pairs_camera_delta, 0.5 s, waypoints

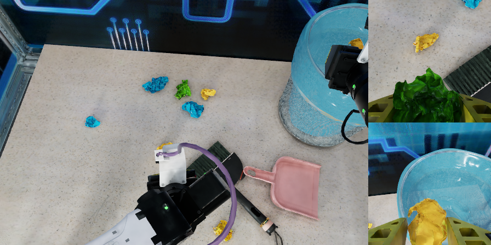R 291 -114 510, 21 -56 80, 97 18 -13, 34. L -28 124 666, -11 -23 97, 99 -13 8, 44. Camera 759, 1 -44 -90

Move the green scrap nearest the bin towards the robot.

R: position x=+90 y=-62 z=+67 rotation rx=-1.4 ry=-3.7 rz=-2.7 grip=-4 | L: position x=-62 y=+56 z=-34 rotation rx=+0.8 ry=-4.0 rz=-10.4 grip=-5
